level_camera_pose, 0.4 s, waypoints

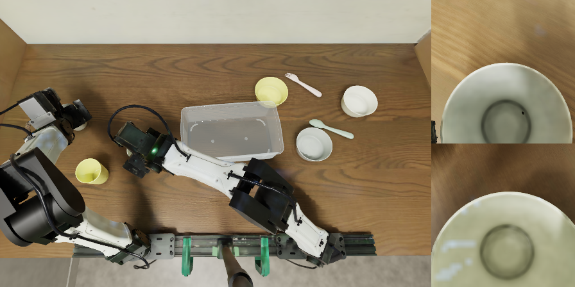R -229 715 215, -47 85 25, 48 1 88, 93. L -482 700 336, -39 72 58, 83 0 55, 93. Camera 788, 0 95 32, 100 0 0
R443679304453585525548501588093 L379675334461572558583500555093

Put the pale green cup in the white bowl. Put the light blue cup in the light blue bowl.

R440678305451583527549500587093 L377677337460572557583501556093
